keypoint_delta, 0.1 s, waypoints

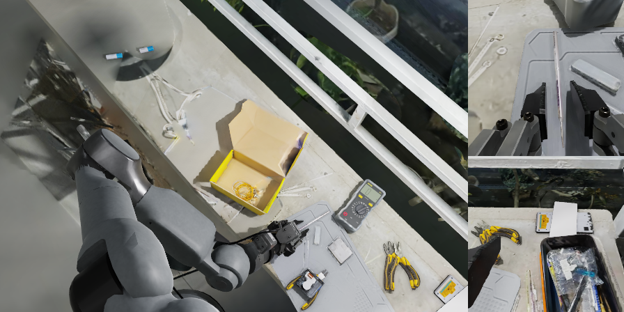R 436 946 -56, 61 56 56, 68 0 -73, 100. L 187 1134 239, 66 62 42, 54 0 -84, 22. Camera 1146, 0 93 36, 100 0 0

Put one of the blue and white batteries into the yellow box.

L493465507498499502504499495
